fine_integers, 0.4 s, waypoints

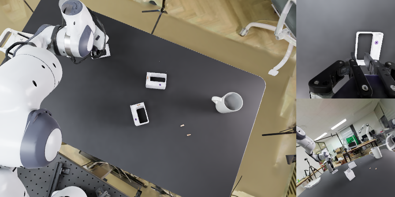R 651 248 60, 0 0 -100, 76 65 0, 25. Camera 400 -163 964, 18 9 -98, 47 -88 0
65144,24785,5987,13178,28489,-27,2531

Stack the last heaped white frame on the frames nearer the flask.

65330,24405,2694,13083,28560,195,2553
